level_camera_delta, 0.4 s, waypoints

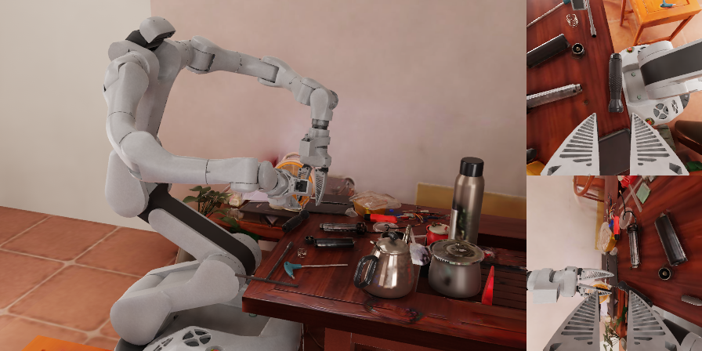R 106 680 1680, 37 50 78, -14 87 -48, 51. L 152 760 1850, -14 97 -22, -85 0 52, 59. Camera 827, 0 34 94, 100 0 0

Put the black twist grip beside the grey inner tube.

R500500500500500500499 L497508495500500500501
